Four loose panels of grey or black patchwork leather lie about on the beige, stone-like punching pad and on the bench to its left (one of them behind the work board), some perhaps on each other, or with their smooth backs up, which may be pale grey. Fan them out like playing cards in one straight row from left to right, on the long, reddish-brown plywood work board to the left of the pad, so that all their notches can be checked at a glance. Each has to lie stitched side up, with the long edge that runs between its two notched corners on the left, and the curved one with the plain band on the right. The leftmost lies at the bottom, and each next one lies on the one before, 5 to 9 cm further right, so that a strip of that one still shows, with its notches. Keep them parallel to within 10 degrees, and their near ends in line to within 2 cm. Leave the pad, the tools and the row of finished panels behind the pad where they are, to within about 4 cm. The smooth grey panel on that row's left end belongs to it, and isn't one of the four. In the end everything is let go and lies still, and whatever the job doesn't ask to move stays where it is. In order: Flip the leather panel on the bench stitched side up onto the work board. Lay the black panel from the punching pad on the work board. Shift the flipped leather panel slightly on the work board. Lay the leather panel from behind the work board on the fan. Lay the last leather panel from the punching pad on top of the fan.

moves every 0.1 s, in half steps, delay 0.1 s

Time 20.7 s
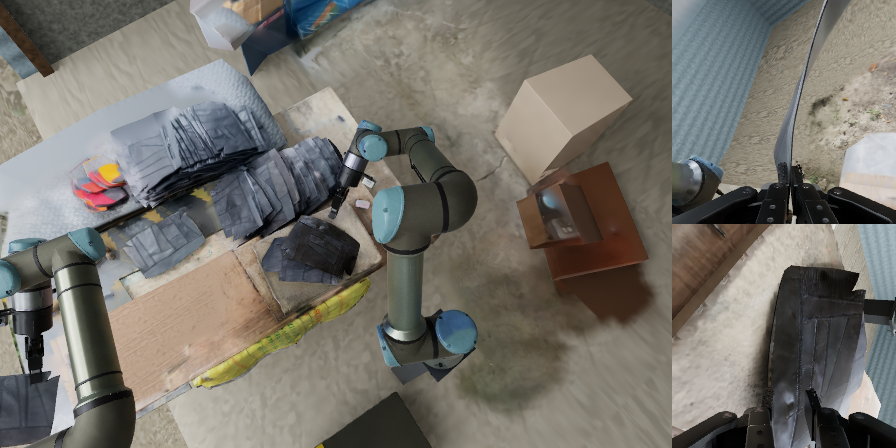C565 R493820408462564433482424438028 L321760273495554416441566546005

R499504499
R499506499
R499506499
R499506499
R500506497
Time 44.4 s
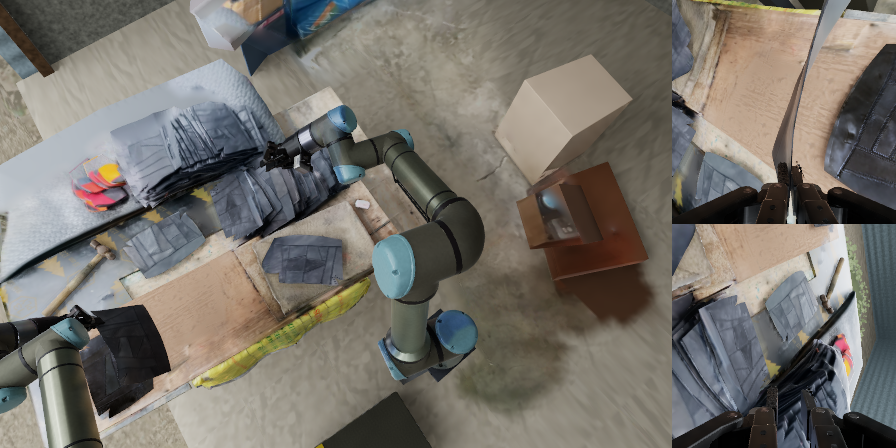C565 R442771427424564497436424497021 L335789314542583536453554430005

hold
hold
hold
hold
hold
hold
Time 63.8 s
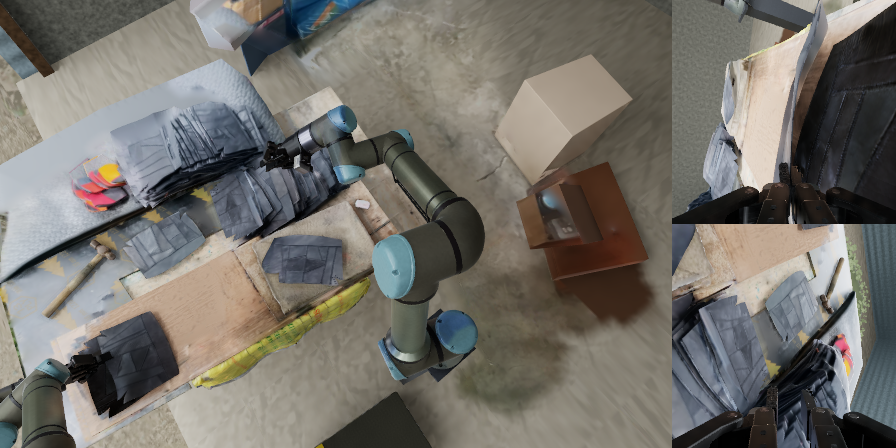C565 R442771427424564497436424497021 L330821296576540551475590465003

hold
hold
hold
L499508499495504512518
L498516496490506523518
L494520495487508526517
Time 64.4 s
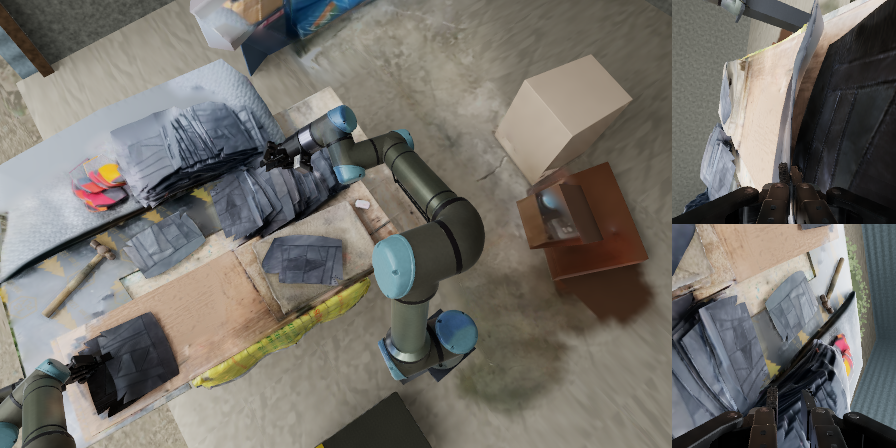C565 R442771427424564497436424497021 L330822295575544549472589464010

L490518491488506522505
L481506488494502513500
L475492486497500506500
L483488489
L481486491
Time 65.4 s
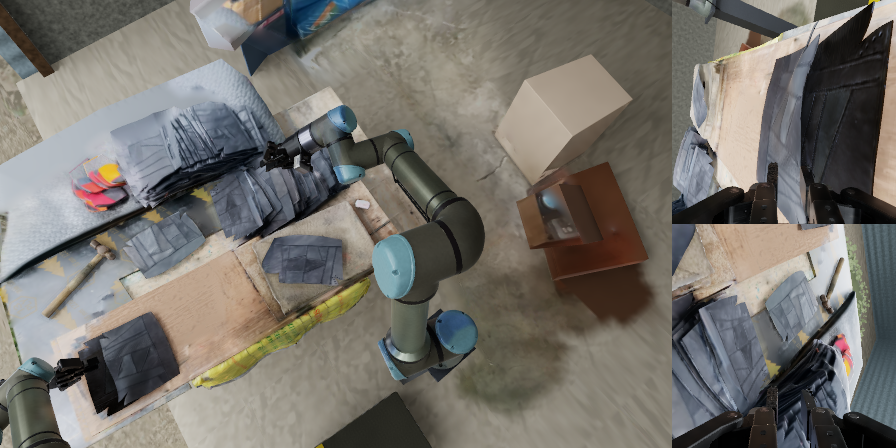C565 R442771427424564497436424497021 L323816290570556544460582460021

L519454536506520532500
L520462537504522534500
L520466540505522537500
L522466539505522537500
L522468539506522535500
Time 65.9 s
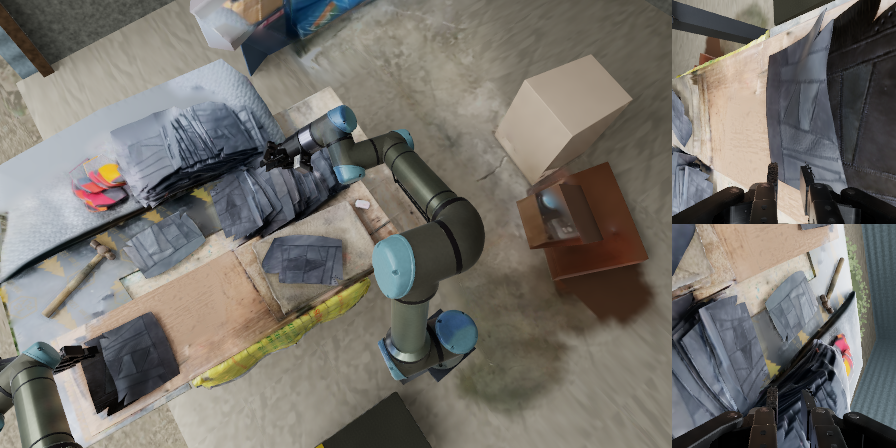C565 R442771427424564497436424497021 L326807297561571536436571470021

L522468539506522535500
L522468539506522535500
L522466539506522538500
L522466541506522538500
L520466540505522537500
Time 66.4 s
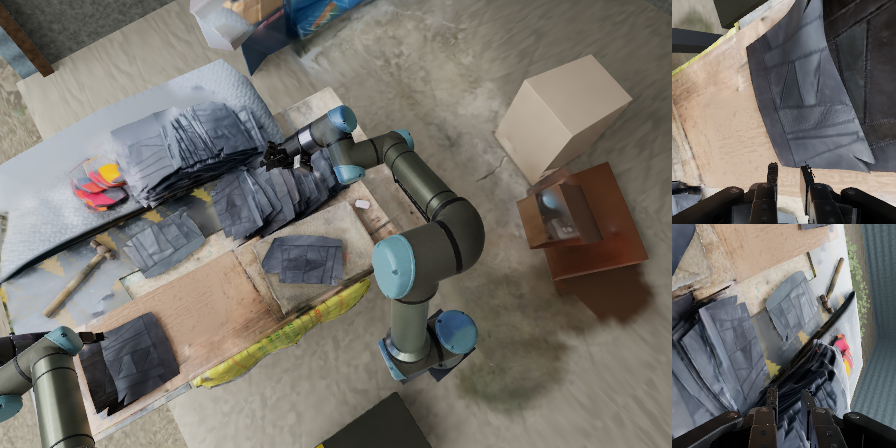C565 R442771427424564497436424497021 L331800306545584530415550486021

L514478526504514522500
L508488510502506510500
hold
L501496501
hold
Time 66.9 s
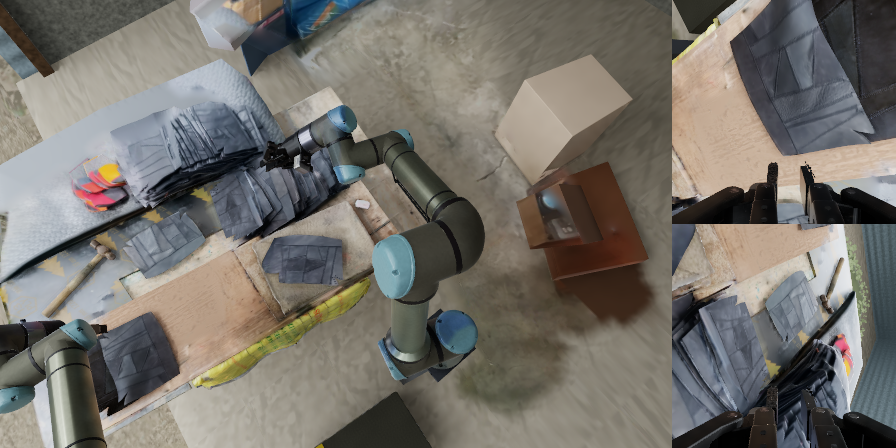C565 R442771427424564497436424497021 L333797310536589528408539494021

hold
L502504507500502503500
L503524524501510511500
L504554552501522525500
L508584580502534540500
L515600605502542551500
L524606625503546559500
L535604640504548566500
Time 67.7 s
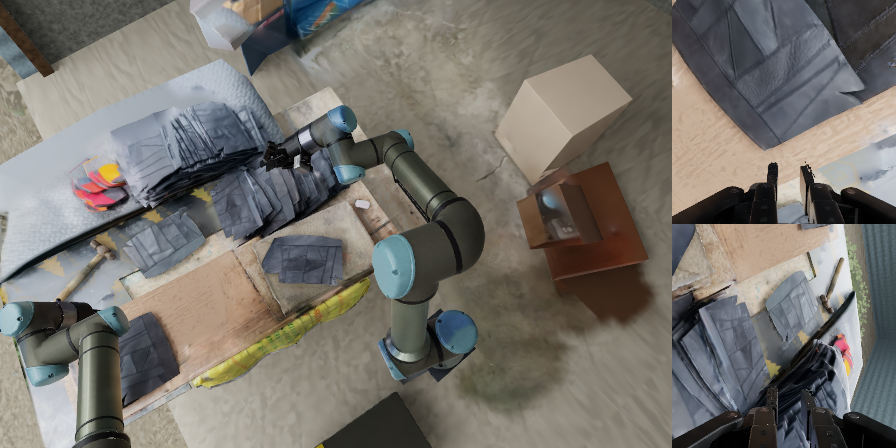C565 R442771427424564497436424497021 L335811326516596524402513515021

L549596651509550570500
L564582653512550570500
L580566646513546569500
L592550630513540566500
L599534612516534560500
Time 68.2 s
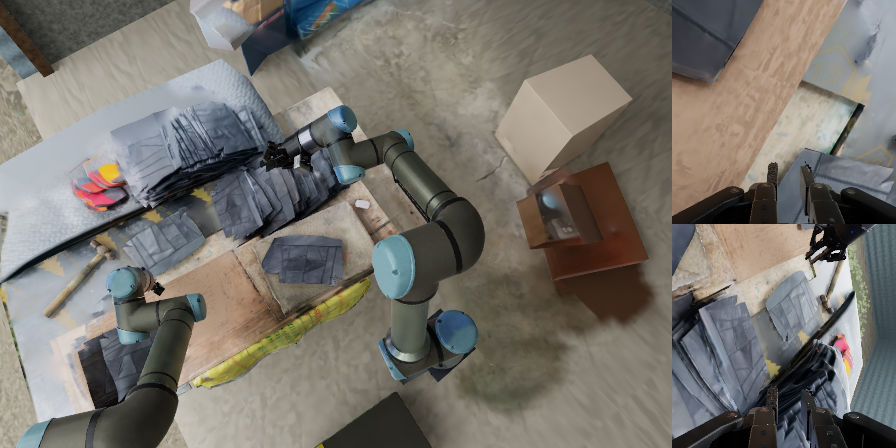C565 R442771427424564497436424497021 L348829359475591534421461547021

L596522588515528552500
L588512567513522542500
L571508543510516531500
L545504525507510520500
L520506510502504510500
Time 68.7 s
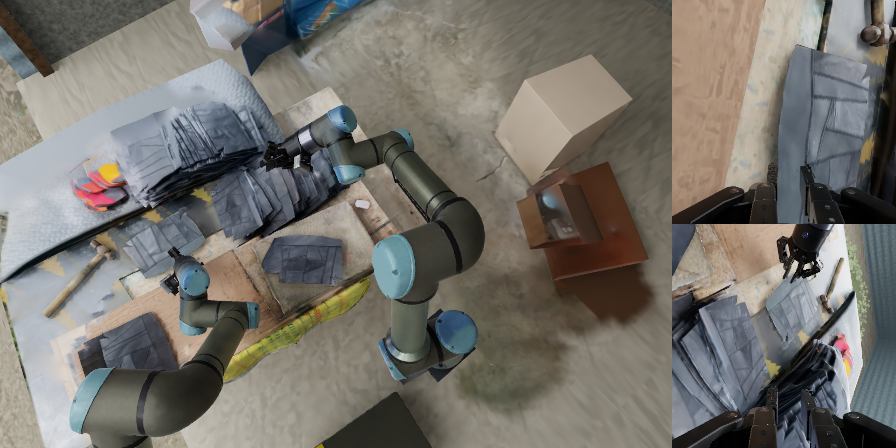C565 R442771427424564497436424497021 L367832376453574549450432554021

L504504501
L500504500
hold
hold
L500504500500500500505
L499506501500500500505
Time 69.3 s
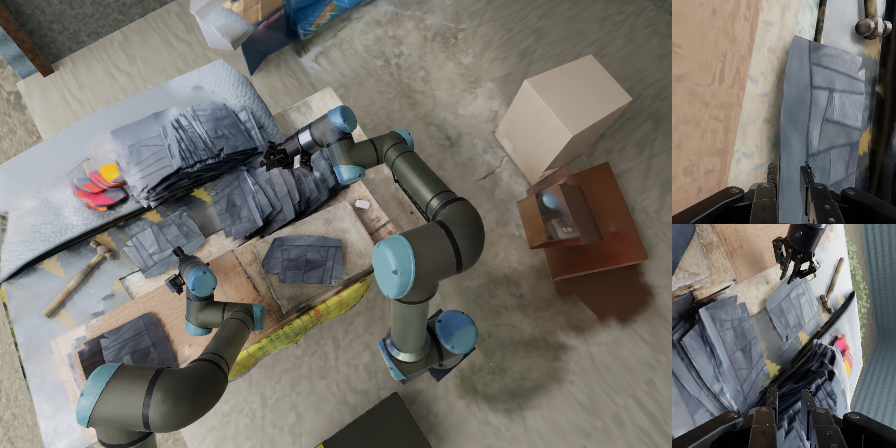C565 R442771427424564497436424497021 L368833377452572550452431554021

L499506501
L497506503
L497504503
L497506503
L497504503
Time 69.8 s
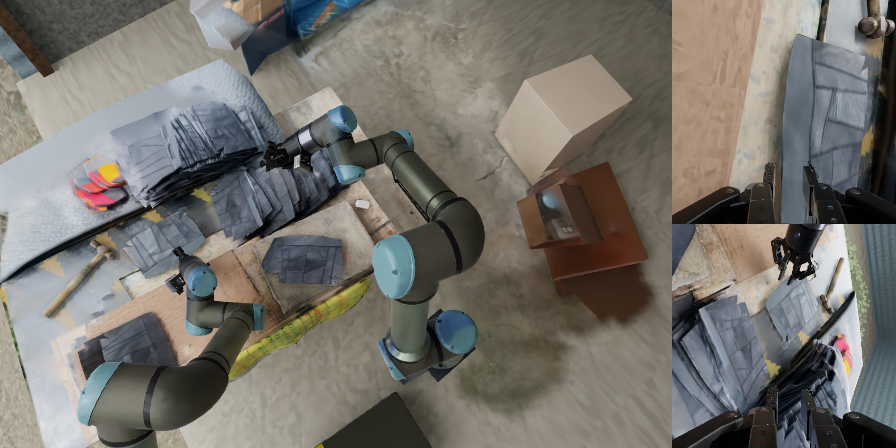C565 R442771427424564497436424497021 L368834377452572550452431554026

L497504503
L497504503
L499504501
L496506502
L497504503
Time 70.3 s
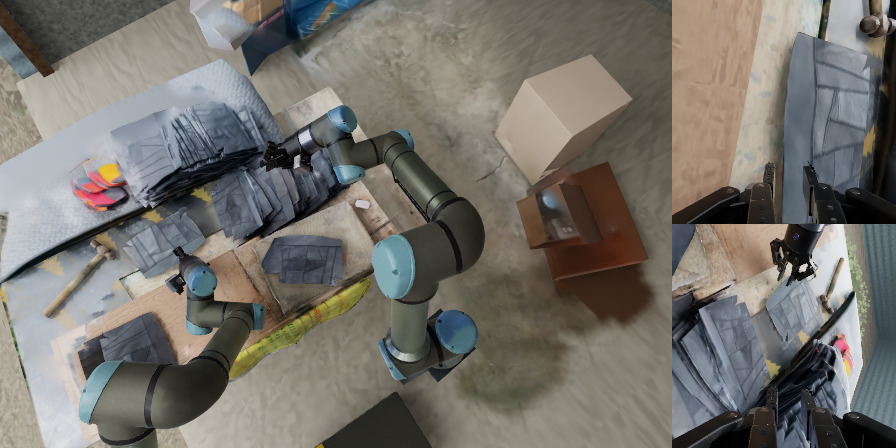C565 R442771427424564497436424497021 L368835378452572550452431554026

L497506503
L497504503
L497506503
L497504503
L499504501
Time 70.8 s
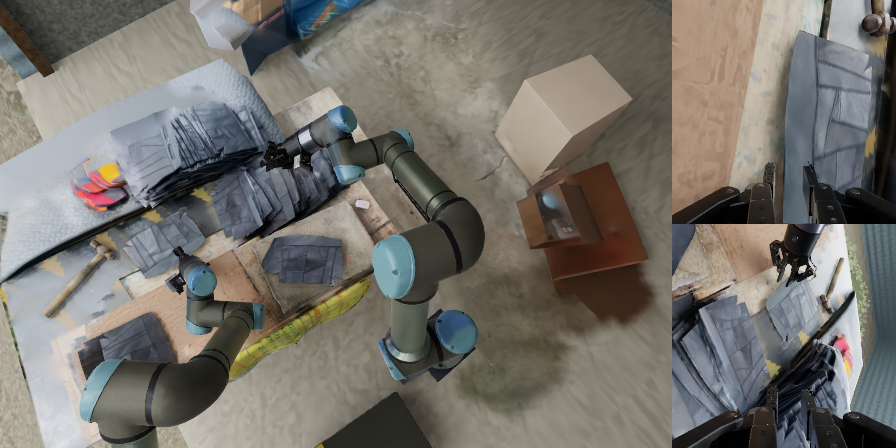C565 R442771427424564497436424497021 L367836378452572550452431554026

L497504500
L496506502
L497506503
L497506503
L499504501
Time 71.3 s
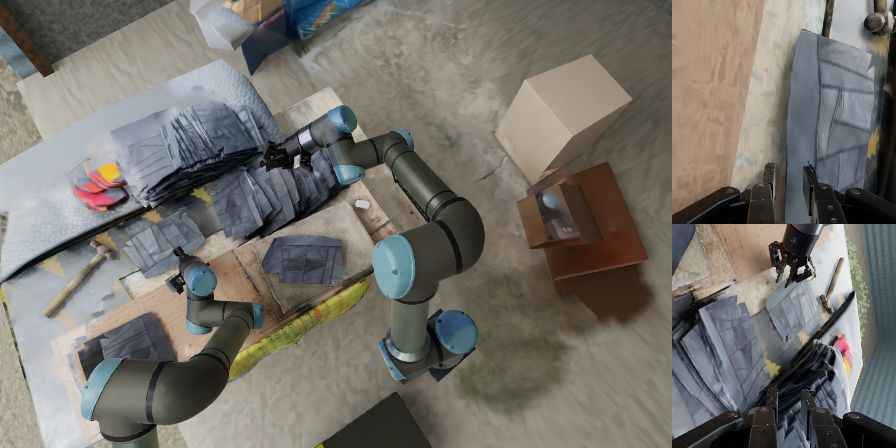C565 R442771427424564497436424497021 L367837378452572550452431554026

L497506503
L497504503
L497504503
L497504500
L499504501
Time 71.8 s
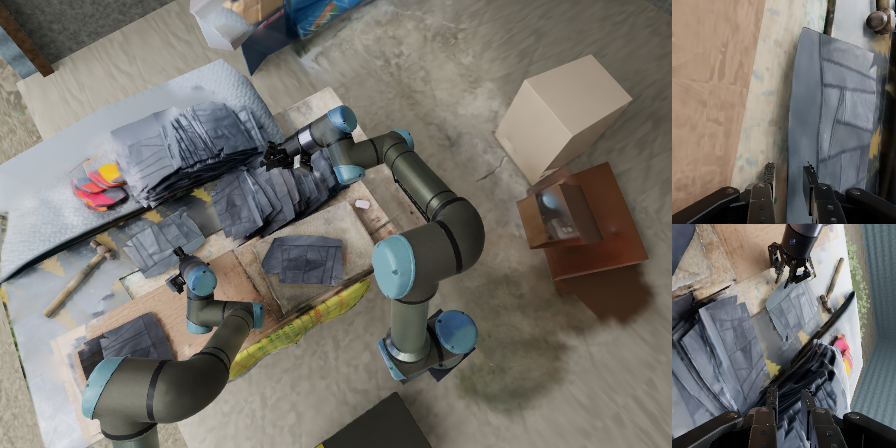C565 R442771427424564497436424497021 L366838379452572550452431554026

L499506501
L500506500
L500506500
L500504500
L499506499
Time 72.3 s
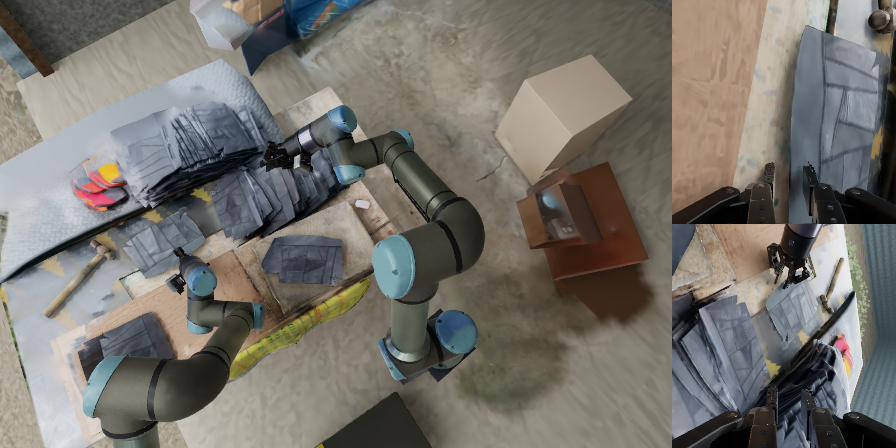C565 R442771427424564497436424497021 L366839379452572550452430554026

L499506499
L500500500
hold
L500498500
hold
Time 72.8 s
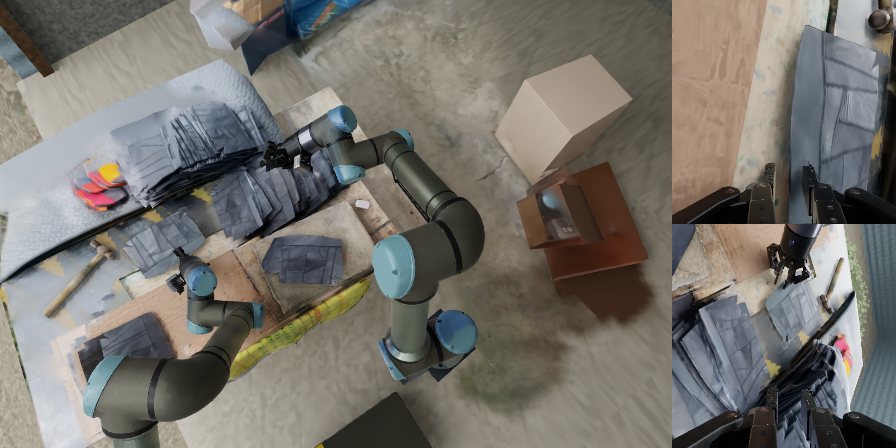C565 R442771427424564497436424497021 L366839379452572550452430554025

L497498503
L495498506
L493498507
L492500506
L493500505
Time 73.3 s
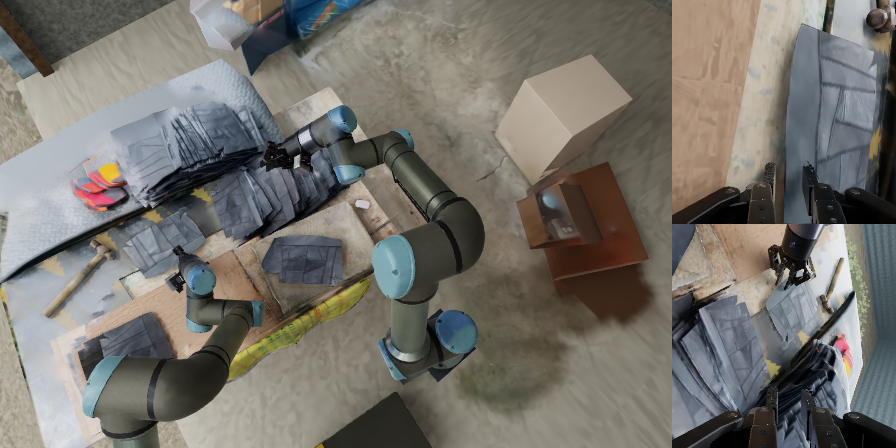C565 R442771427424564497436424497021 L366838380452572550452431554025

L493500505
L496502504
L496502504
L494502503
L494500503
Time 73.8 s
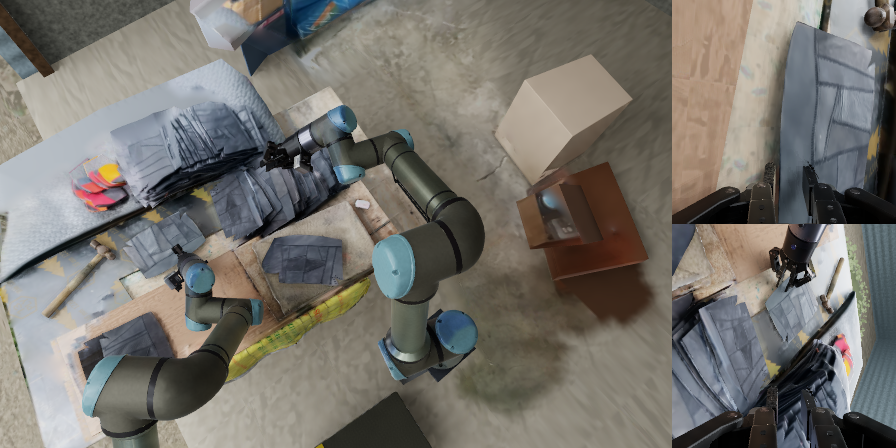C565 R442771427424564497436424497021 L365838381452572550452431554025

L494502503
L496502504
L494502503
L496500504
L494500503
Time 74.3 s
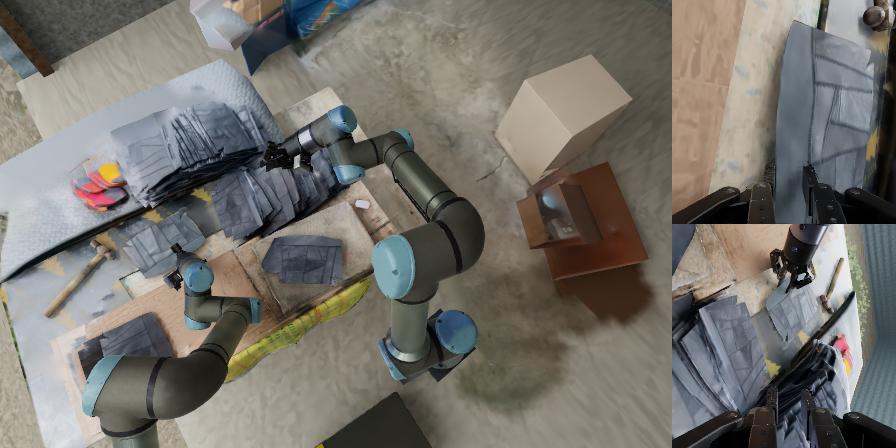C565 R442771427424564497436424497021 L364838382452572550452431554025

L496502504
L494502503
L497502503
hold
hold
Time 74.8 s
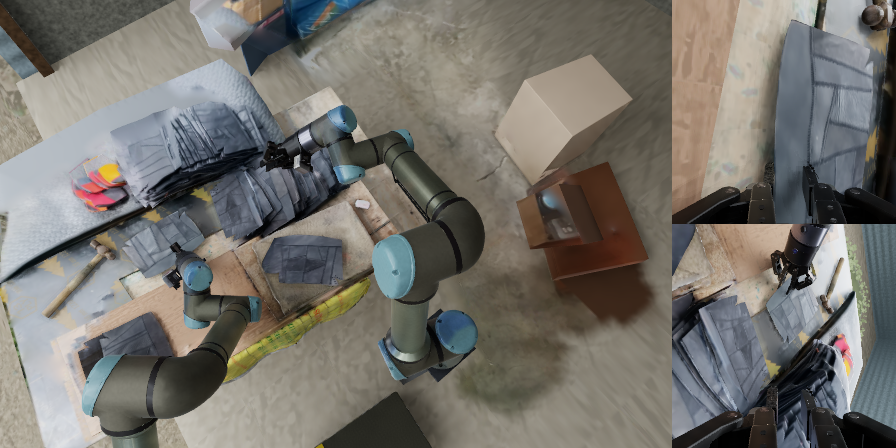C565 R442771427424564497436424497021 L363838383452572550452431554025

hold
L497500500500500500475
L499500501500500500475
L500500500500500500477
L500500500500500500484
L501502499500500500484
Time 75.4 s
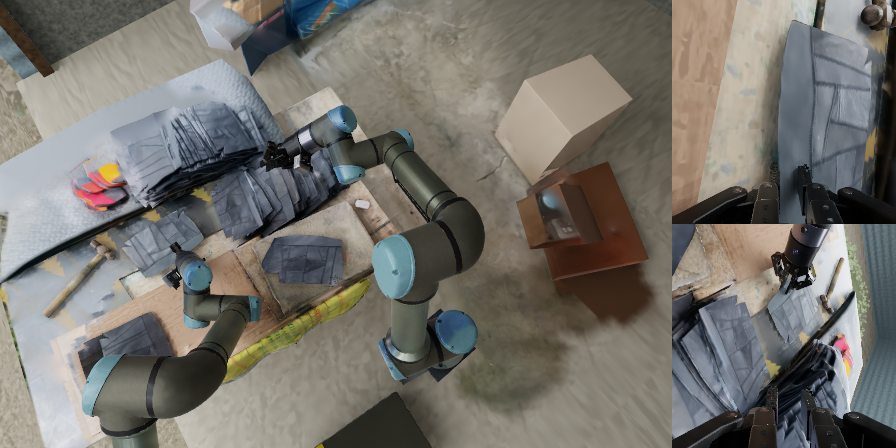C565 R442771427424564497436424497021 L363838383452572550452430554017

L501502499500500500484
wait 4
L503480497512500505490
L504458496525502512490
L501438499529502518490
L495430506528500523486
L491432513524498524489
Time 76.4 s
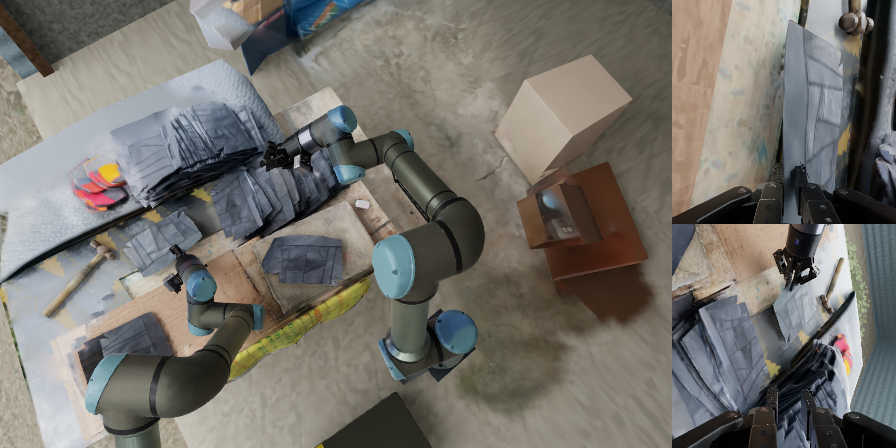C565 R442771427424564497436424497021 L363831382447561559458421544010

L488434516522500526492
L489426512512500516494
L493412507505500507500
L499420486503484503500
L503438467505470507500
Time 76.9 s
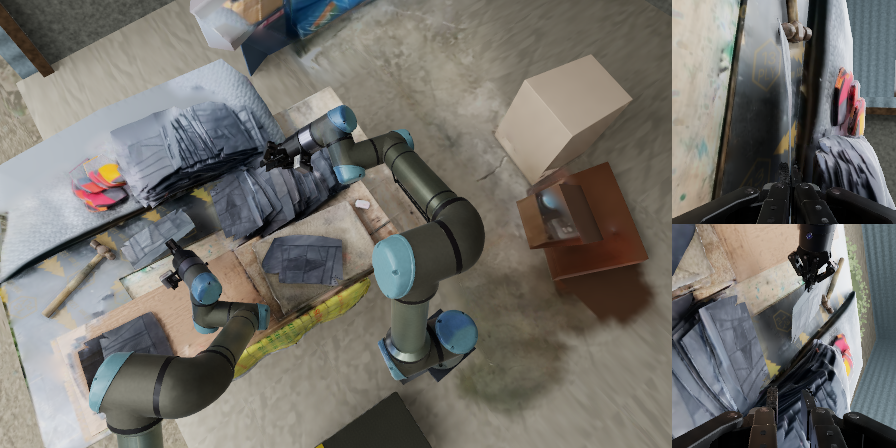C565 R442771427424564497436424497021 L361816384439547564469412535003

L508454450506458511500
L509454449506460511498
L509454446506460511498
L509456446506460511498
L509454446506458511498
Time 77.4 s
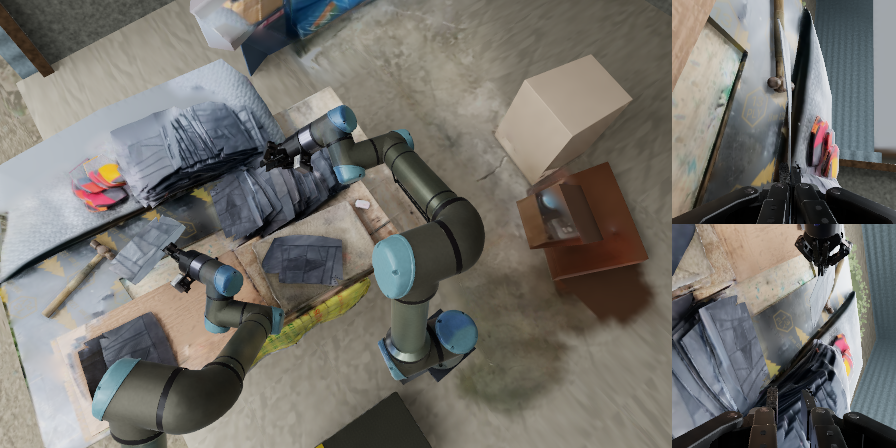C565 R442771427424564497436424497021 L363806373420540544467408523003

L510456447509458511498
L510454447509458511498
L509458454508462510498
L506466467505474507498
L507468469505474507498
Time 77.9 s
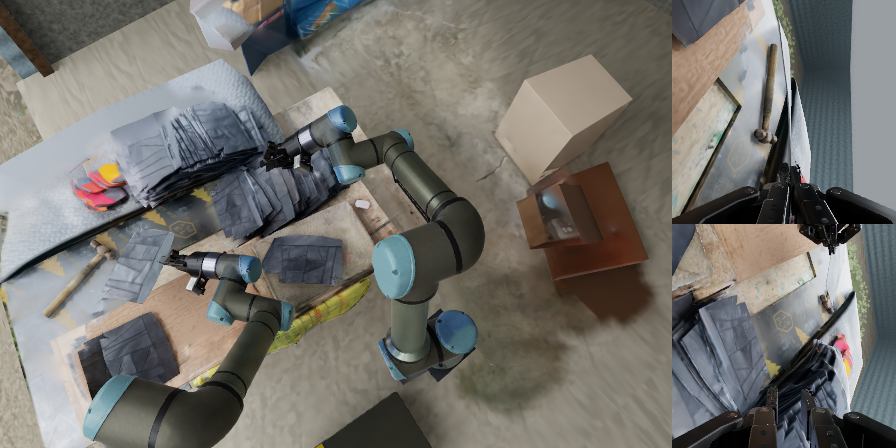C565 R442771427424564497436424497021 L365798362407531519470405510003

L505474477504482504498
L508464467507474507498
L508464459506468508498
L513456450508460512498
L512460448506458511498
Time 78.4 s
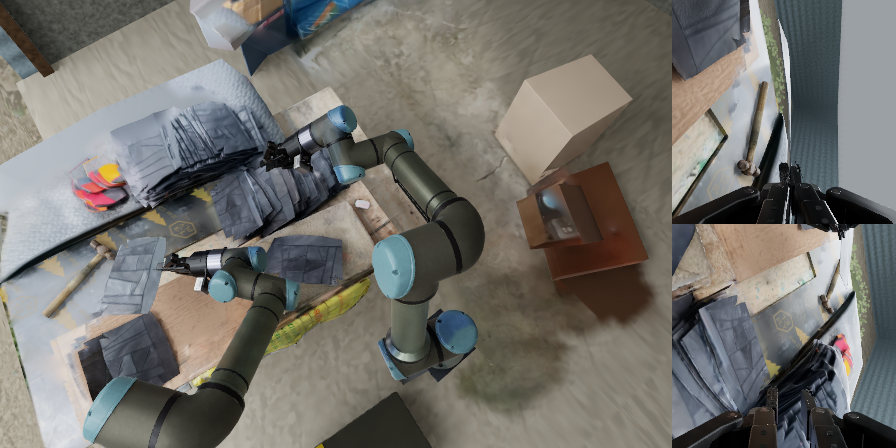C565 R442771427424564497436424497021 L366792353403525499475403501003

L513460447506460511498
L507474469505474507498
L502490486503488503498
hold
hold
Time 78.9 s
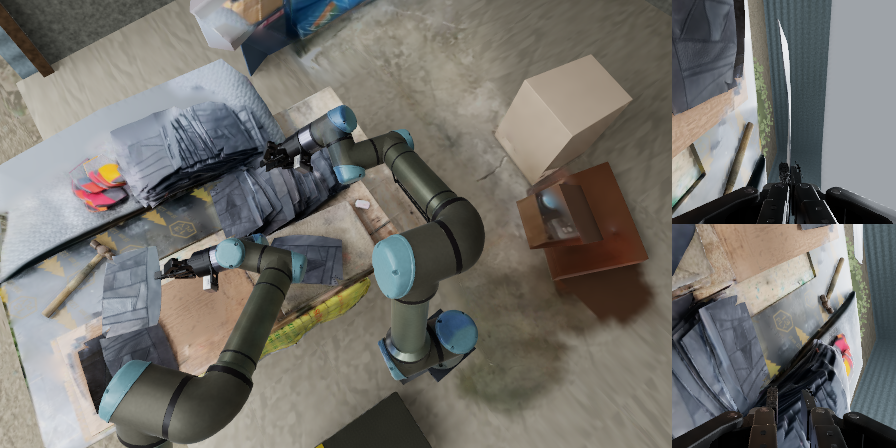C565 R442771427424564497436424497021 L368786346404520480481402494003

hold
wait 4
L501518487501494501498
L504566455503476503498
L510622415506454505498
L520650386508440512498
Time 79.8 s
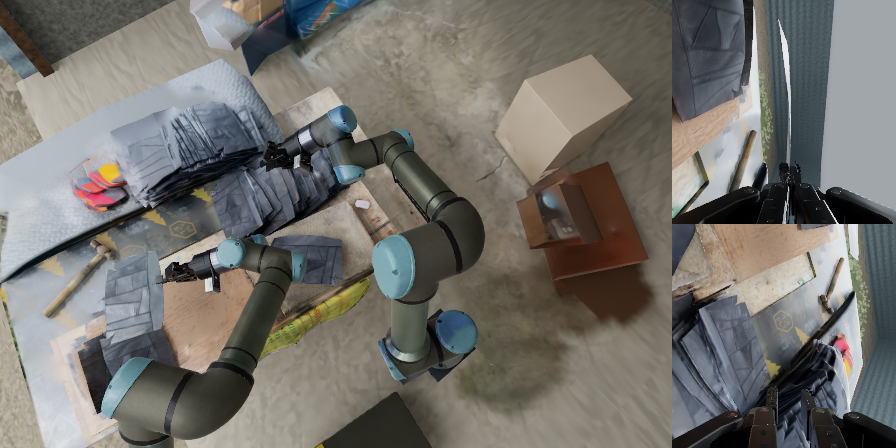C565 R442771427424564497436424497021 L368793341406520472482402490003

L526636386507442520498
L522592414504458517498
L512544457500480508498
L504512487500494503498
hold
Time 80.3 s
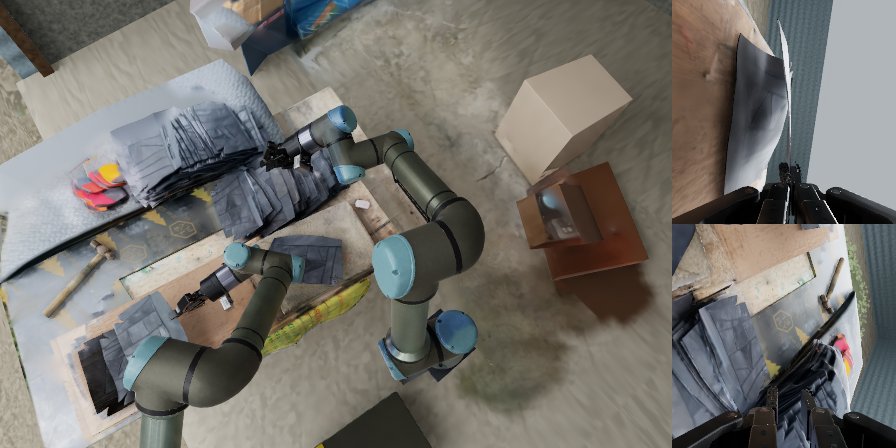C565 R442771427424564497436424497021 L372815323419513444496402483003

hold
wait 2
L500506500
L500510500
L499512501500498503498
L499512501
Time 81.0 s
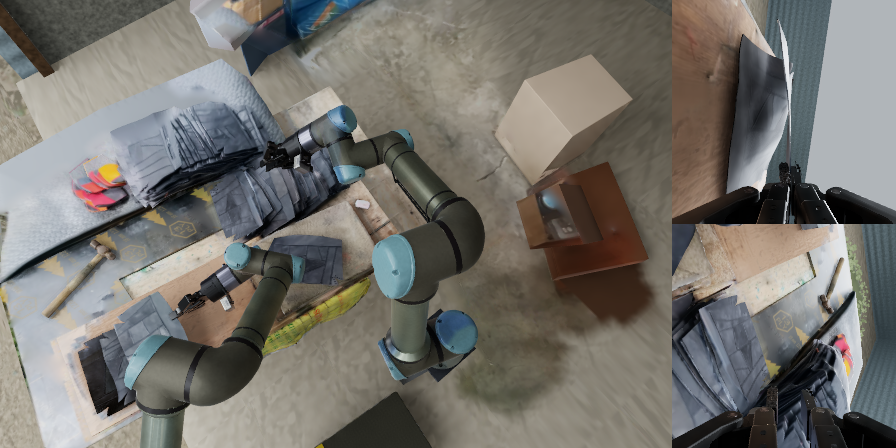C565 R442771427424564497436424497021 L372816323419512443497401483003

L499512501
L499510501
L499510501501500501498
L499508501
L499508501
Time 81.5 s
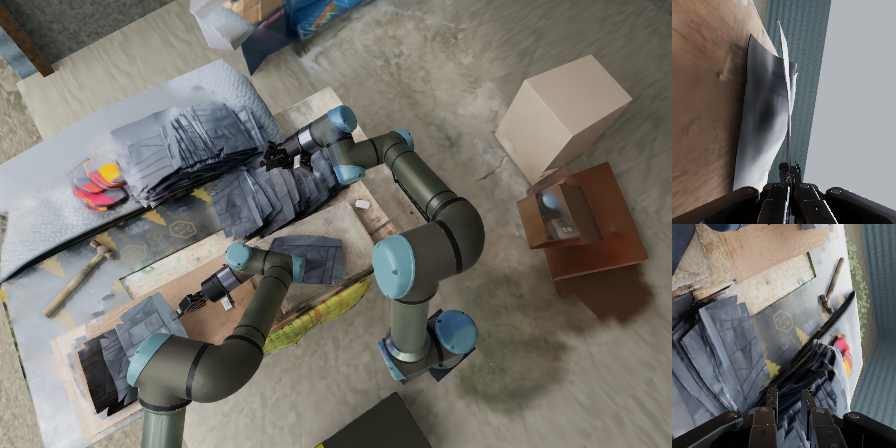C565 R442771427424564497436424497021 L372818323419511443498401483003

L500506500
L500506500
L500506500
L500508500
L500508500
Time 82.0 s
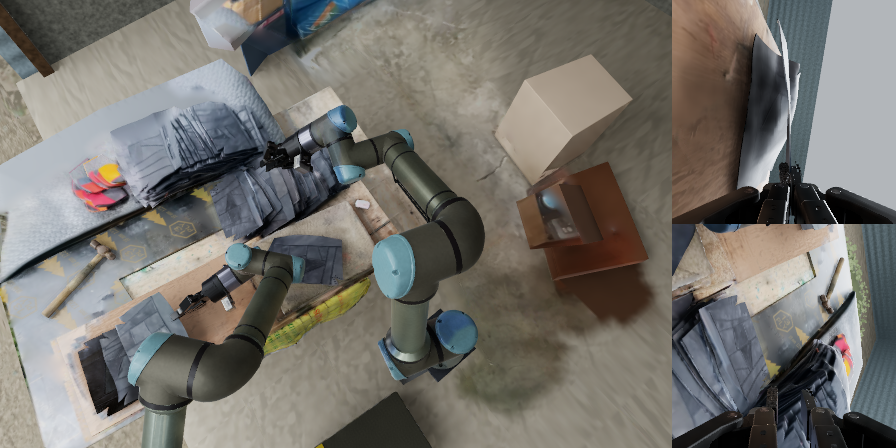C565 R442771427424564497436424497021 L372819323419511443499402482003

L500506500
L500506500
L500506500
L500506500
L500506500
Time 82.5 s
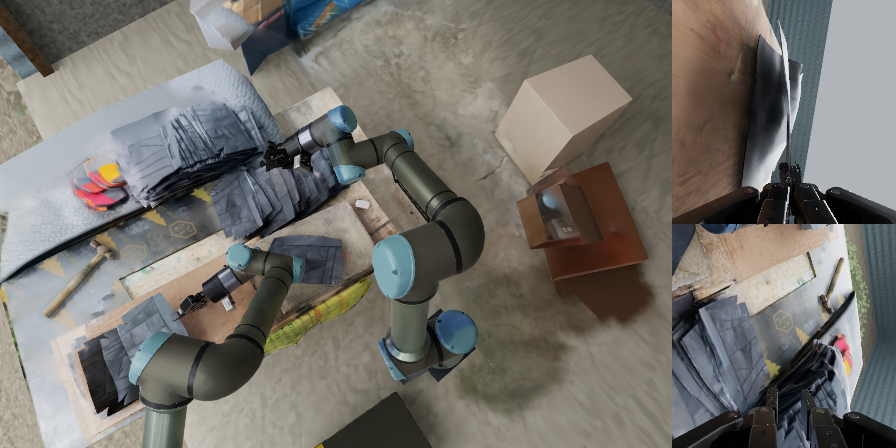C565 R442771427424564497436424497021 L372821323419511443499402483003

L500506500
L500506500
hold
hold
hold
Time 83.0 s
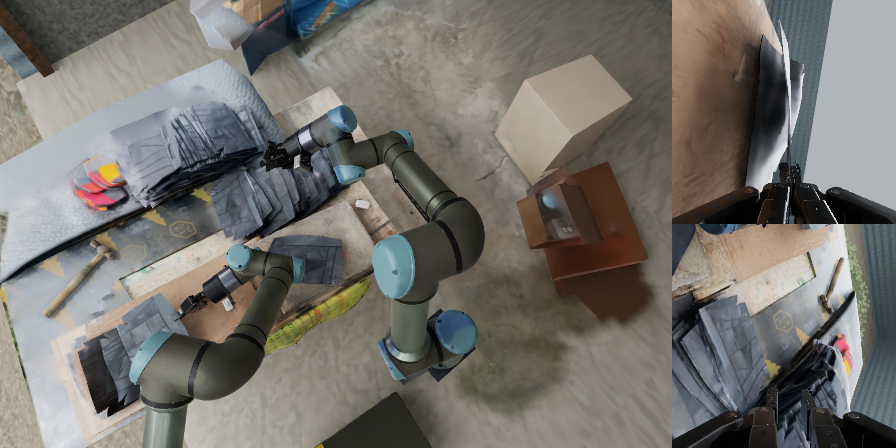C565 R442771427424564497436424497021 L372821323419511443499402483003

hold
L497504497509502490527
L497508494519506476527
L496516496524508465525
L496522499520508464513
L497520500513504474500
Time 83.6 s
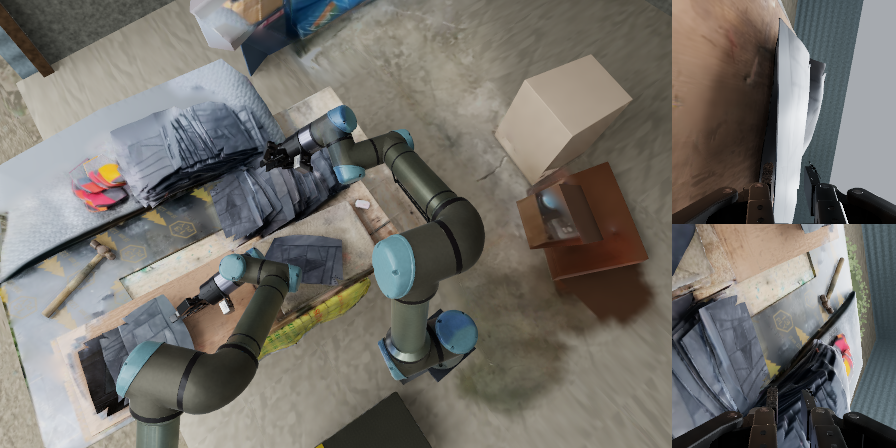C565 R442771427424564497436424497021 L372824323420529448484405473029

L499522499513504477500
L497524500517506475500
L496520499513506480500
L501512501508504480500
L507512504503502479500
